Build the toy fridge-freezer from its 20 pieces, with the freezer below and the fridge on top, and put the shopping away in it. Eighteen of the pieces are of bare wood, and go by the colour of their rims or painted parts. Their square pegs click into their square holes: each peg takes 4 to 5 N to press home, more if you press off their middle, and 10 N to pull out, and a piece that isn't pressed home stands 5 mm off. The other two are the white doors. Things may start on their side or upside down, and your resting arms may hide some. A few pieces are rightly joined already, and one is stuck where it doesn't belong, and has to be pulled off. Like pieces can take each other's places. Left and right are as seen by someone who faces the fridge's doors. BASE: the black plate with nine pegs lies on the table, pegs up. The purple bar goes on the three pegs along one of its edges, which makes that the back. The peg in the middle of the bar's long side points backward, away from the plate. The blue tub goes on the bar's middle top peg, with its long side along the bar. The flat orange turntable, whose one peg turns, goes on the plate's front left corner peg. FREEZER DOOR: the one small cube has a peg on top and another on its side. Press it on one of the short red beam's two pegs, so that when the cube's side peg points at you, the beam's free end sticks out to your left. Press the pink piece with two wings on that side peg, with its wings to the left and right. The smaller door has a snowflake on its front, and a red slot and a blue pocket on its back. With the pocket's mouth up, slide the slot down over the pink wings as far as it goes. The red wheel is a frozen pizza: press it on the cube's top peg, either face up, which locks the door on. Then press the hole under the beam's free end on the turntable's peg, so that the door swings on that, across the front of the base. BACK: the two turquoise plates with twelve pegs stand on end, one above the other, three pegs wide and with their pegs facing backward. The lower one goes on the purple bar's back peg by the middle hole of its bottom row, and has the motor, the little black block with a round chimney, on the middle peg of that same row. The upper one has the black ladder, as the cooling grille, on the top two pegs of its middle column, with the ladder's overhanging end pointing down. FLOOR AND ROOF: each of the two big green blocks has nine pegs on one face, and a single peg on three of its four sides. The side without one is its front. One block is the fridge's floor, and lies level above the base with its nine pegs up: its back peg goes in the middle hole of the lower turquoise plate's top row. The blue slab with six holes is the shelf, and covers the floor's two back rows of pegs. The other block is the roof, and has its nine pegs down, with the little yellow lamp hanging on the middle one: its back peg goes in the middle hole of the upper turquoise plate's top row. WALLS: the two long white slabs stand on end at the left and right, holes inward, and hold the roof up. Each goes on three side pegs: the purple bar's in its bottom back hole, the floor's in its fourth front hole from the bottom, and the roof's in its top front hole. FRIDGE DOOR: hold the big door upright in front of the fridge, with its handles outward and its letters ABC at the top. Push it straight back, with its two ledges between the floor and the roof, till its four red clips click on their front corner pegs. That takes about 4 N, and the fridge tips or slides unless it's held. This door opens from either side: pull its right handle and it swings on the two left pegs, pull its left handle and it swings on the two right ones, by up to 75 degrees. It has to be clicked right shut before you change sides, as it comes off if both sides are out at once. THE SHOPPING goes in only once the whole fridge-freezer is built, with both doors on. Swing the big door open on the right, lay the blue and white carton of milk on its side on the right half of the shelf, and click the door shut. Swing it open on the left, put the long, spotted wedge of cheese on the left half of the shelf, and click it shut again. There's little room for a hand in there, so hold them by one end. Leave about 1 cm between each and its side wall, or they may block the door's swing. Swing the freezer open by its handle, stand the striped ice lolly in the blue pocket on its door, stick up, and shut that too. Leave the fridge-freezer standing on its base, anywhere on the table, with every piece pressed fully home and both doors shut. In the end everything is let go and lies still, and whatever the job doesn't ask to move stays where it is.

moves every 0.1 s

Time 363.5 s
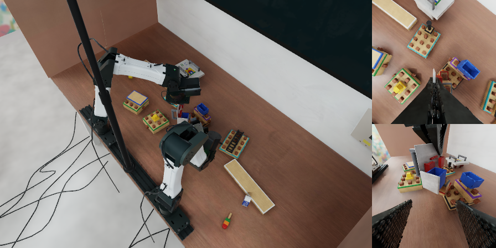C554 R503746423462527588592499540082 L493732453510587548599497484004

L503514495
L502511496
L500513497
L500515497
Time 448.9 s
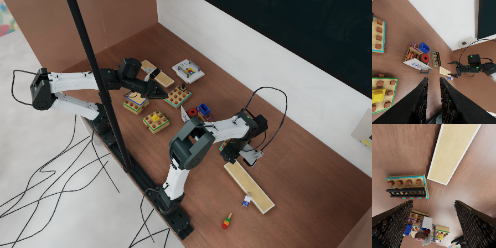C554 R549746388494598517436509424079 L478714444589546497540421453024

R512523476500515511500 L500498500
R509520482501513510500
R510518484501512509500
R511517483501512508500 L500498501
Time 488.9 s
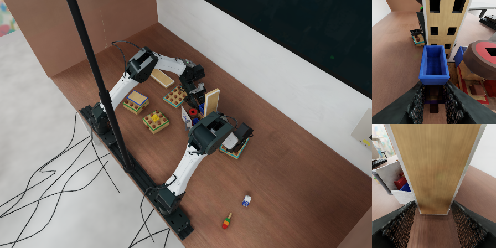C554 R528753437447524581583497555063 L519756457546549426415500448031

R498499502 L488532502504500510490
R498499502 L487532502504500510490
R498499502 L488532502504500510490
R498499502 L488532502504500510490
R498499502 L488532502504500510490
R498499502 L488532502504500510490
R498499502 L488532502504500510490
R498499502 L488532502504500510490
R498499502 L488532502504500510490
R498499502 L487532502504500510490
R498499502 L488532502504500510490
R498499502 L488532502504500510490
R498499502 L488532502504500510490
R498499502 L488532502504500510490
R498499502 L488532502504500510490
R499499501 L487532502504500510490
L487532502504500510490
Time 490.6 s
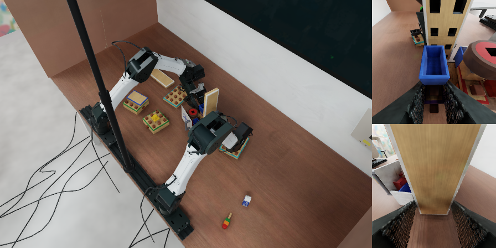C554 R528753438447524581583497555063 L519756457546549426415500448031

L487532502504500510490
L488532502504500510490
R494497504501498501490 L484543498505500513490
R487495508502496501490 L481554494507500516490
R487496507501497502490 L480554495507500516490
R485495507502495502490 L480554495507501517490
R482494506503494502490 L480555495507501517490
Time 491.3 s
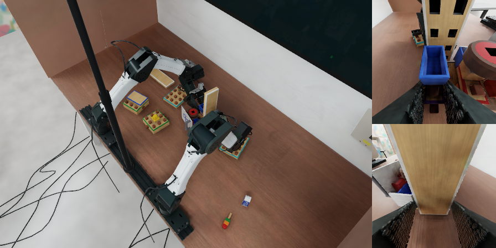C554 R527753439447524581583497555063 L519756457547549426416500446032

R481492506504493502490 L480555495507502517490
R478491506504492502490 L480555494507502517490
R479491506504492502490 L480555495507502517490
R479491506504492502490 L480555495507502517490
R479491506504492502490 L480555495507502517490
R479491506504492502490 L480555495507502517490
R486494504503495501490 L480552497507501516490
R491496502502497501490 L480551498507501516490
R493497501 L480550499506501516490
R494498501501498501490 L482546500506501514490
R495498501 L483543500506501514490
R496499500501499500490 L484540501506501513490
R497499500 L485538502505501512490
R498500500500500500490 L486535503505501511490
R499500499 L487532504505501510490
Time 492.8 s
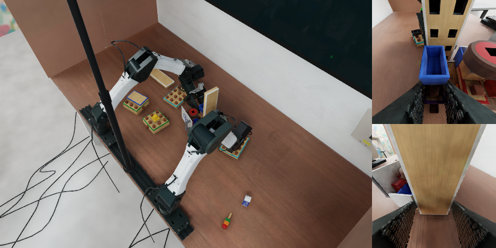C554 R527753439447524581583497555063 L519756457547549426416500446031

R500501499 L488531504505501510490
L488531503505501510490
L488531503505501510490
L488531503505501510490
L488532503505501510490
L488531503505501510490
L488531503505501510490
L488532503505501510490
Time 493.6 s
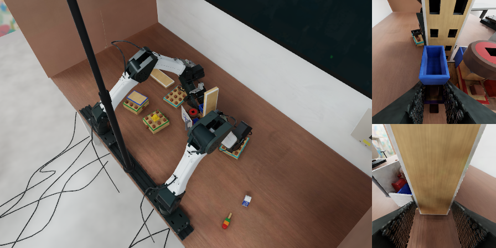C554 R527753439447524581583497555063 L519756457547549426415500447031

L488532503505501510490
L488531503505501510490
L488531503505501510490
L488532503505501510490
L488532503505501510490
L488531503505501510490
L488532503505500510490
L488532503505500510490
L488532503505500510490
L487532503505500510490
R491497503501497501490 L485543495505501513490
R482493507503494501490 L483554487506502516490
R478491508504492502490 L482554487506502516490
R474489508505490502490 L482554488506502516490
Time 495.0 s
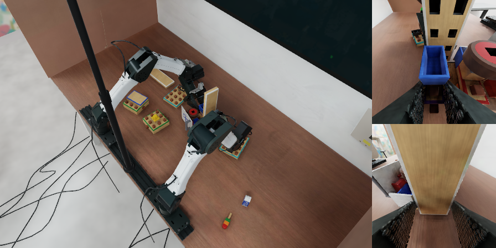C554 R527753439447524581583497555063 L519756457547549426416500446031

R471487509505489503490 L482554488506502516490
R468485510506488503490 L482554488506503517490
R468486510506488503490 L482554488506503517490
R468486510506488503490 L482554488506503516490
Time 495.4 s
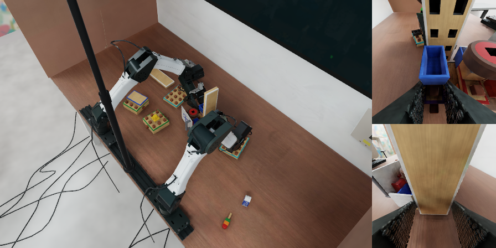C554 R527753439447524581583497555063 L519756457547548426416501446031

R468486510506488503490 L482554488506503516490
R468486509506488503490 L482554488506503516490
R476489507505491502490 L482552490506503516490
R483492505503494502490 L482551492506502516490
R488494504502495501490 L483550493506502515490
R488494504502496501490 L483550493506502515490
R490495503502496501490 L483546495506502514490
R492496503501497501490 L484543497506502513490
R493497502 L485540498506502513490
R495498502501498500490 L485538500505502512490
R497498502501499500490 L487535502505502511490
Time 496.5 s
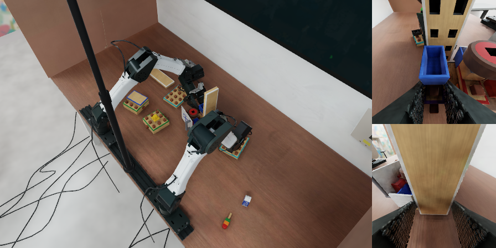C554 R527753439447524581583497555063 L519756457547548426416500446031

R498499501 L488533503505501510490
R499500501500500500490 L488531504505501510490
L488531503505501510490
L488531503505501510490
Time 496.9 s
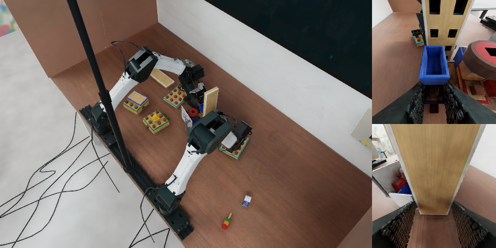C554 R527753439447524581583497555063 L519756457547548426415500447031

L488532503505501510490
L488532503505501510490
L488532503505501510490
L488531503505501510490
L488531503505501510490
L488531503505500510490
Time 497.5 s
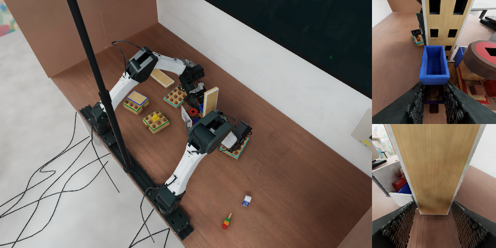C554 R527753439447523581583497556063 L519756457546548426415500447031

L488531503505500510490
R490496504501497501490 L486542494506501513490
R481493507503493501490 L483553485506502516490
R477490508504491502490 L482554485506502517490
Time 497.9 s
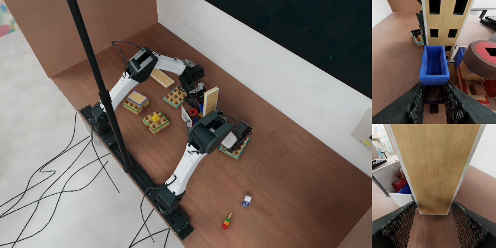C554 R527753439447523581583497555063 L519756457547548426415500447031

R473488509505490502490 L482553486506502516490
R469486510506488502490 L483553487507502516490
R466485510507487503490 L483552487507503517490
R466485509507487503490 L483552486507503517490
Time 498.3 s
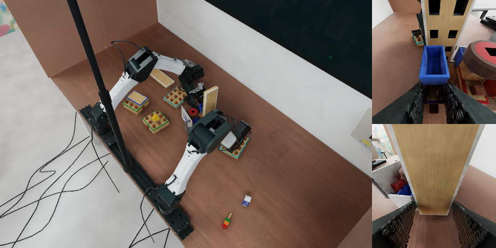C554 R527752440447523581583498555063 L519756457547548426416500446032

R467485508507487503490 L482553486507503517490
R467485507507487502490 L482554485507503517490
R467485507507487502490 L482554485507503517490
R476489505505490502490 L483551488507503516490
R483492503503493501490 L483549490507503515490
R488494502503495500490 L483549491506502515490
R489494502503495500490 L482550491506502516490
R491496501502496500490 L483546493506502515490
R493497500501497500490 L484543495506502514490
R494497500 L485540497506502513490
R496498500501498499490 L486538498506502512490
R498498500 L487535500506501511490
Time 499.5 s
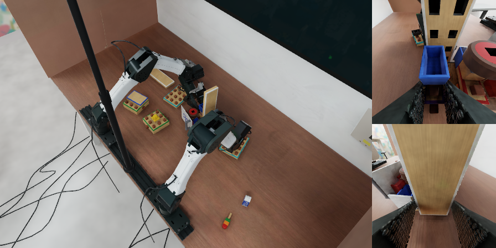C554 R527752440447523581583498555063 L519756457547548426416500446031

R499499499501499499490 L488533502506501510490
R501500499500500499490 L488531503505501510490
L489531503506501510490
L489531502506501509490
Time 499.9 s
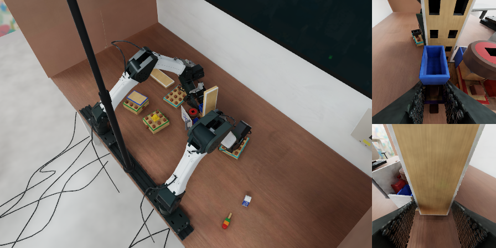C554 R527752440446523581583498555063 L519756457547548426415500447031

L489531503506501509490
L488531502505501510490
L489531502506501510490
L489531503506501509490
L489531503506500509490
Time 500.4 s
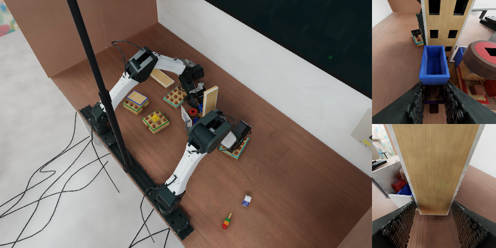C554 R527752440446523581583498556063 L519756457547548426415500447031

L489531503506500509490
L488531502505500510490
R502497498500500499521 L488531502505500510490
R503495496500500499521 L488531502505500510490
R503494497501500498518 L488531502505500510490
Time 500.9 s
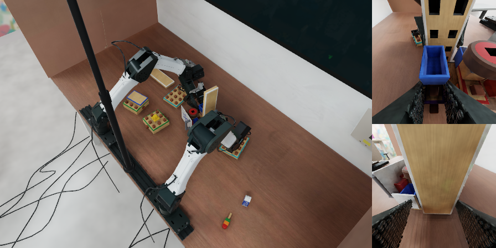C554 R525753439445524580583501556082 L519756457547548426415500447031

R507492499503501497500 L488531502505500510490
R508492500502502497500 L488531502505500510490
R508492500502502498500 L488531502505500510490
R508492500501502498500 L488531502505500510490
R508492500501502498500 L488531502505500510490
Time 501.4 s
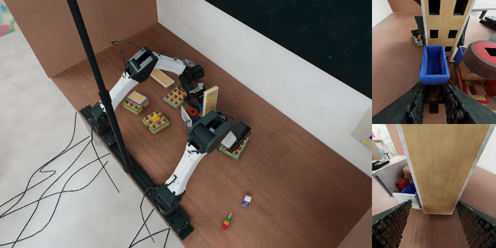C554 R525753439444523580582500557082 L519756457547548426415500447031

R508492500502502498500 L488531502505500510490
R509492500502502498500 L489531502505500510490
R508492500501502498500 L489531502506500510490
R509492500501502498500 L489531503506500510490
R509492500501503498500 L488531502505500510490
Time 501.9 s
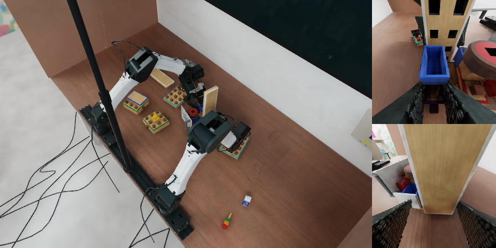C554 R525753439444523580582500558082 L519756457547548426415500447031

R509492501502503498500 L488531502505500510490
R509492501501503498500 L489531503506500510490
R508493499 L489531503506500510490
R507493499 L489531502505500510490
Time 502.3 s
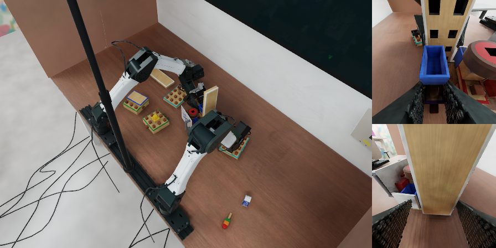C554 R525753439444523580582498558082 L519756457547548426415500447031

R508493499 L489531503506500510490
R508493499 L489531502506500510490
R508493499 L489531503505500510490
R508493499 L488531502505500510490
R508493500 L489531502506500510490
R507493500 L489531502505500510490
R505493501 L488531502505500510490
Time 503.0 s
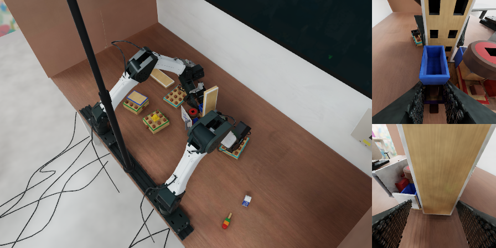C554 R525753439444523580582499557082 L519756457547548426415500447031

R505493501 L488531502505500510490
R505493500 L489531502506500510490
R505493500 L488531502505500510490
R507489498 L492519502505500507490
R509485496 L497506501504500504490
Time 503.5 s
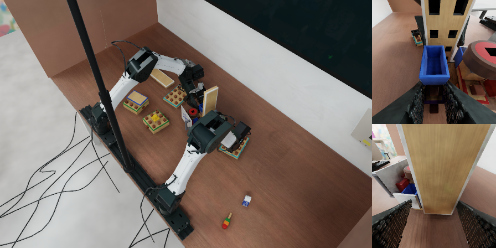C554 R525753439444523580582500557082 L519756457547548426415500447031

R512480496502502496500 L501494500503500501490
R515477496504501495500 L505482500503499499490
R517469494505501495500 L502470505503497501490
R518461492507500494500 L499456510503495502490
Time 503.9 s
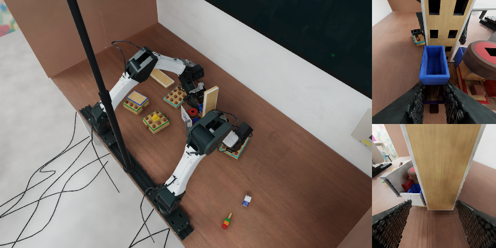C554 R525752436444525579582506556083 L519756457546549426415499447031

R519441496508500492500 L493440516504491507490
R518425500510500490500 L491425520504487509490
R516438504511500489500 L498429519503489502490
R513459504510500490500 L500426518502487500490
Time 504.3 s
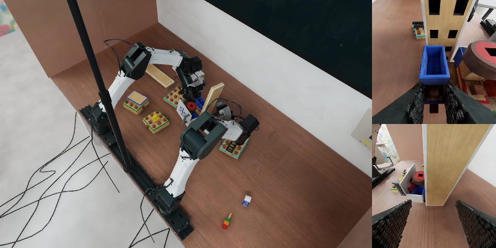C554 R528734434444524580582501557083 L513747461541561433422486439031

R510482502505501495500 L496428512500485502490
R509491500503501497500 L491429508499483507490
R509491501503501497500 L489427507500482508490
R510491501503501497500 L489430503500482508490
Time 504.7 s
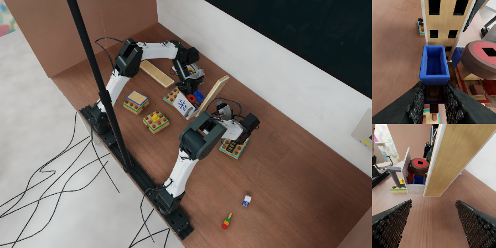C554 R528733435444524580582500557083 L508738463539569439433476430031

R510490501503501497500 L491434501501482507490
R510490501503501497500 L490438499501481508490
R510490502503502496500 L489441496501481508490
R511490502503502496500 L489444494501481508490
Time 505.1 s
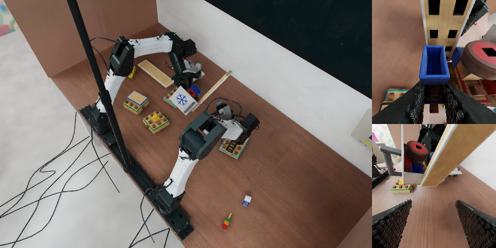C554 R528733434444524579582500557083 L501728464534578448455465418031

R510490501503502497500 L489446491502482508490
R510491501503502497500 L490449488502482508490
R510491501502502497500 L490451486502482507490
R509491500502502498500 L490454484502482507490
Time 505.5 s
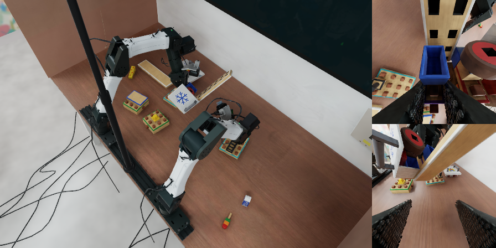C554 R528733435444524580582499557083 L495723461525586455478460411031

R509491500502502498500 L489457483502482508490
R509491500502502498500 L488462480502482509490
R509491500502502498500 L486467479503482509490
R509491500502502498500 L486470477503482509490
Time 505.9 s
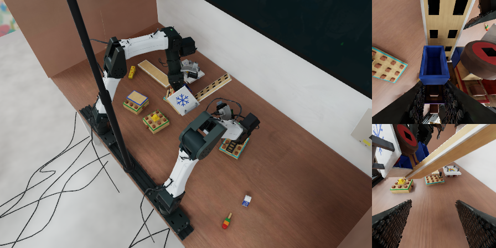C554 R528733435444524580582499557083 L490720456514591460500460408031

R509491500502502498500 L484473476502482510490
R509491500502502498500 L481479473501481512490
R507491500 L481484472502481512490
R505492501 L481487470502481513490
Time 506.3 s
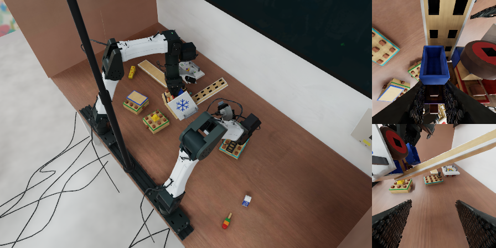C554 R530733434446524581583499556083 L485720448502593464523465409031

R503493502 L481487469502481512490
R503494502 L481490468502481512490
R502494501 L480492467502481512490
R502494501 L481496465503480512490
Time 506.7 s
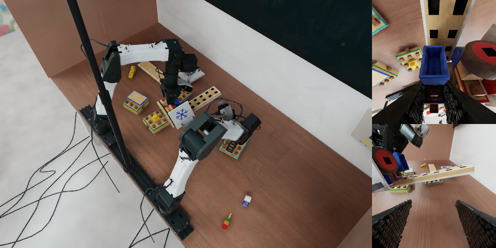C554 R530732434446524581583498556083 L480723439489593466544474414031

R502494501 L482499464503480512490
R502494501 L484501463502481512490
R502494501 L485503463502481511490
R502495501 L490499472501485506490
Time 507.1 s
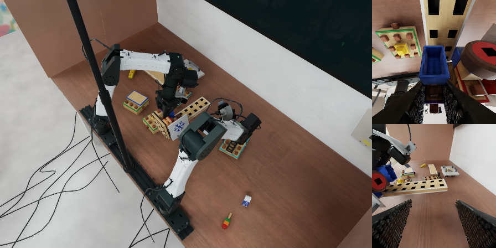C554 R530732434446523581583498556083 L474729428476591467560487421031

R502497501 L491501472501486506490
R502498501 L492504470500486505490
R501498501 L492506468499487506490
R501499501 L493501473498490504490
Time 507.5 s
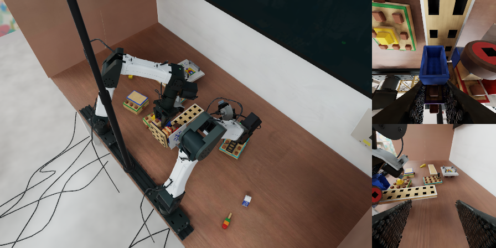C554 R530731434446523581583497556083 L471734420470589466569496428031

L496501479498491502490
L498503482498493500490
R500500500 L498503483498494500490
L498501484498495500490
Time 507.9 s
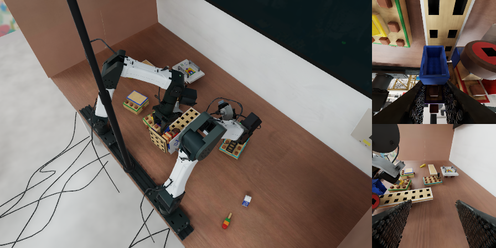C554 R530731434446523581583497556083 L470738416469589465573499432031

L499500486498496500490
L499499488498497499490
L499500488497497499490
R500501500499500501500 L499500488497497500490
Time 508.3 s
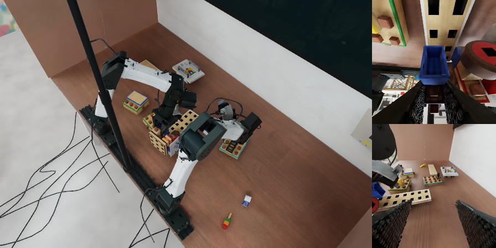C554 R530731435446523581583497556083 L470740414469589465575500434031

R499501499 L499500488497498500490
L500499489497498499490
L499498491497498499490
L499496493497499499490
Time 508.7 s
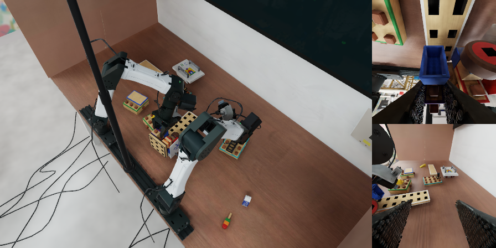C554 R530731435446523581583497556083 L469742413469588465576501435031

L500495493
L501494493497499499490
L501494493497499499490
L501494493497499498490
L501494494497499498490
L501494494497500498490
L501494493497500498490
L501494494497500498490
L501494494497499499490
L501494494497499498490
L501494494497499498490
L501494494497500498490
L501494494497500498490
L501494494497500498490
L501494494497499498490
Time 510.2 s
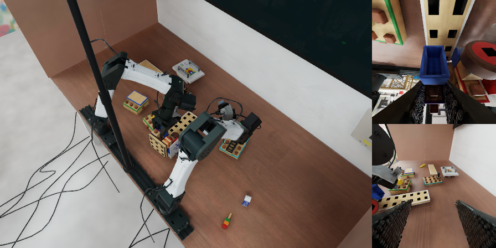C554 R530731434446523581583497556083 L469742412469588464576501435031

L501494494
L501494494
L501495495
L501495495
L501495495
L500495495
L500495496
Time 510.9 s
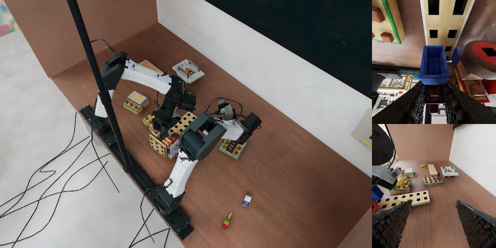C554 R530731434446523581583497556083 L469742412469588463576500435031

L500495496
L501494497
L501494497
L501495497
L501495497
L501494497
L501494497
L501495497
L501495497
L501495497
L501494497
L501494497
L501495498
